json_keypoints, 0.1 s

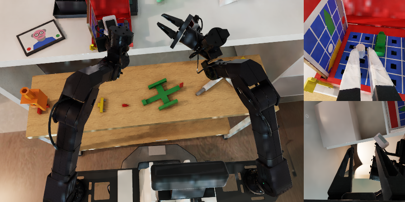R 515 -14 159, 52 82 25, -21 40 -89, 31. L 567 188 58, 91 31 -28, 29 -95 -9, 12. Camera 6 55 705, 38 -3 -93, -6 -100 0
{"right": {"points": [453.3, -112.9, 128.9, 520.8, -24.8, 181.4, 509.8, -4.2, 135.7]}, "left": {"points": [458.2, 151.2, 91.6, 571.9, 173.1, 56.4, 562.4, 203.5, 59.3]}}

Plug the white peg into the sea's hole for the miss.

{"right": {"points": [453.3, -112.8, 128.9, 520.8, -25.0, 181.9, 509.8, -4.0, 135.4]}, "left": {"points": [457.1, 150.3, 88.8, 569.1, 177.7, 54.5, 563.3, 196.8, 56.3]}}
